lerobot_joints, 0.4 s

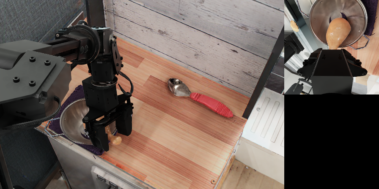R joints 15 14 29 -11 74 -60, 218 25 66, -39 -34 -86, 92 -20 -34, 43. Camera 16 -152 621, 45 27 -85, 52 -86 0
{"j1.pos": 15.4, "j2.pos": 14.0, "j3.pos": 28.8, "j4.pos": -11.0, "j5.pos": 73.9, "j6.pos": -60.4, "grip.pos": 85}

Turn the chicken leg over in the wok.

{"j1.pos": -4.3, "j2.pos": 3.1, "j3.pos": 37.1, "j4.pos": 15.5, "j5.pos": 63.4, "j6.pos": -87.9, "grip.pos": 88}
